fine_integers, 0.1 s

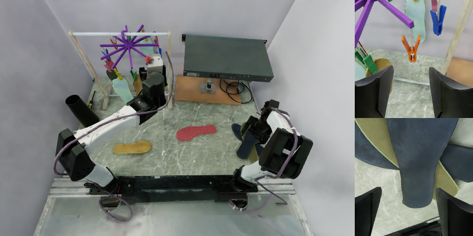R 229 -413 64, 13 -10 -99, -62 -79 0, 76. L 413 99 355, 98 20 -1, 20 -98 -1, 49. Camera -123 6 856, 52 -3 -85, -2 -100 2
22862,-41306,6419,29111,-10071,2449,7552,41341,9883,35455,-21263,-1994,-20943,4938

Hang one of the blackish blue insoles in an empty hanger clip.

23098,-41993,6441,29024,-10260,2238,7582,41350,9898,35452,-21260,-1997,-20940,4994
